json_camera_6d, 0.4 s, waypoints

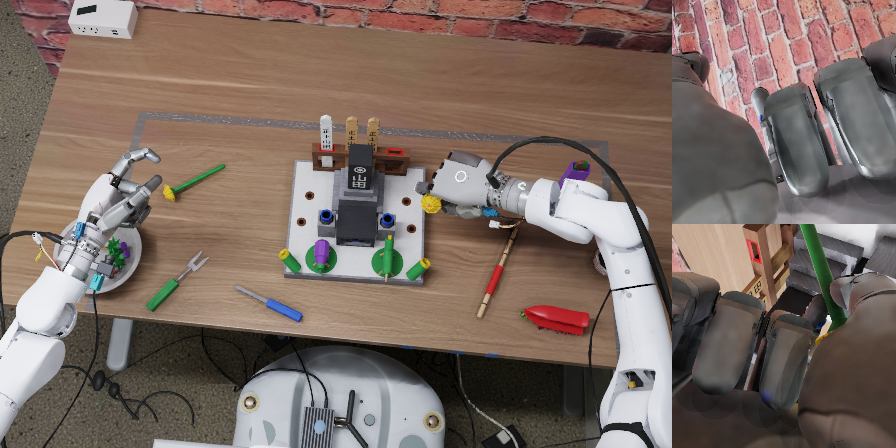R 179 -45 1282, -18 16 97, 72 69 2, 6, tips -19 -155 234, -18 -168 234, -2 -142 143, 18 -144 136, 36 -150 126. L -294 -85 1153, 94 -33 -5, -21 -71 67, 38, tips -49 140 233, -47 185 233, -14 143 136, 7 145 130, 26 151 122. Camera 1352, 0 -38 -92
{"right": {"position": [0.179, -0.045, 1.282], "rotation": [0.667, -0.705, 0.243, 0.723, 0.690, 0.018], "gripper": 0.006, "thumb": [-0.019, -0.155, 0.234], "index": [-0.018, -0.168, 0.234], "middle": [-0.002, -0.142, 0.143], "ring": [0.018, -0.144, 0.136], "little": [0.036, -0.150, 0.126]}, "left": {"position": [-0.294, -0.085, 1.153], "rotation": [0.259, 0.625, 0.736, -0.209, -0.708, 0.675], "gripper": 0.038, "thumb": [-0.049, 0.140, 0.233], "index": [-0.047, 0.185, 0.233], "middle": [-0.014, 0.143, 0.136], "ring": [0.007, 0.145, 0.130], "little": [0.026, 0.151, 0.122]}}

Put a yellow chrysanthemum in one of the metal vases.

{"right": {"position": [0.139, -0.055, 1.252], "rotation": [0.801, -0.348, 0.488, 0.448, 0.888, -0.102], "gripper": 0.000, "thumb": [-0.020, -0.155, 0.234], "index": [-0.018, -0.169, 0.235], "middle": [-0.002, -0.142, 0.143], "ring": [0.018, -0.144, 0.136], "little": [0.036, -0.150, 0.126]}, "left": {"position": [-0.294, -0.085, 1.153], "rotation": [0.259, 0.626, 0.735, -0.210, -0.707, 0.676], "gripper": 0.040, "thumb": [-0.048, 0.140, 0.232], "index": [-0.047, 0.184, 0.233], "middle": [-0.014, 0.143, 0.136], "ring": [0.007, 0.145, 0.130], "little": [0.026, 0.152, 0.122]}}
